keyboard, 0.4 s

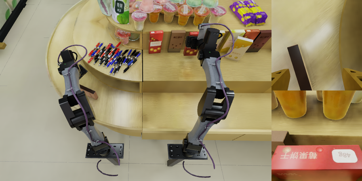R 328 640 718, -3 35 94, 100 0 3, 73. L -367 780 564, -24 86 44, 67 -18 72, 61. Camera 944, -2 86 51, 100 2 0

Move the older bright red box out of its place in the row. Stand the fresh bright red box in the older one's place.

R> x21 L> a13 f28 w1 k2 q6 x1
